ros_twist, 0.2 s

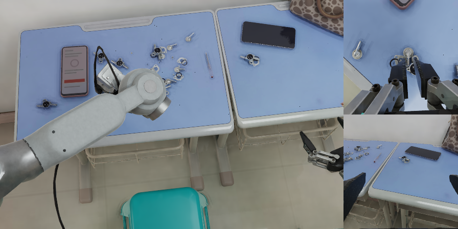R 417 -335 164, 93 24 -29, 24 -97 -4, 100. L 586 152 46, 31 29 -91, 69 -72 1, 11. Camera 103 58 1095, 39 -6 -92, -14 -99 0

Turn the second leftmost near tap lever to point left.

right_twist: {linear: {x: 0.000, y: 0.000, z: 0.000}, angular: {x: 0.00, y: 0.00, z: 0.00}}
right_gripper: {position: 0.100}
left_twist: {linear: {x: 0.016, y: 0.013, z: -0.036}, angular: {x: 0.03, y: -0.01, z: -0.26}}
left_gripper: {position: 0.010}
